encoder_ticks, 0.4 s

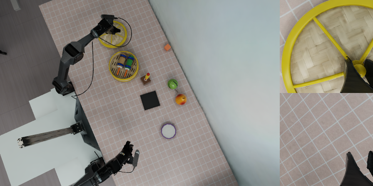R joints 6 69 -41 0 42 45, 265 -268 127, 41 5 -91, -56 -77 -30, 24. L joints 23 133 -116 13 63 -40, 470 544 62, 15 29 -95, 85 -52 -2, 20. Camera 407 -88 1199, 5 11 -99, 91 -42 0
2111,2835,1581,2053,2528,2560,24,2310,3562,724,2195,2765,1591,20

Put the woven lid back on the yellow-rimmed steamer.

2111,2835,1581,2053,2528,2560,24,2278,3472,693,2165,2858,1662,0
